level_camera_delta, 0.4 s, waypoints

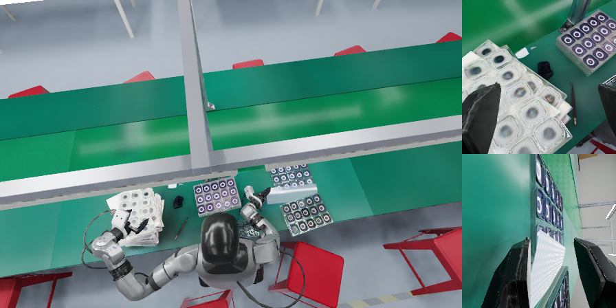R 162 1192 412, 64 28 72, 34 -94 6, 35. L -392 951 227, 37 57 73, 90 -3 -43, 80. Camera 1235, -2 88 47, 100 2 0

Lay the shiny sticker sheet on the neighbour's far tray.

R498497514502502500465 L500500500
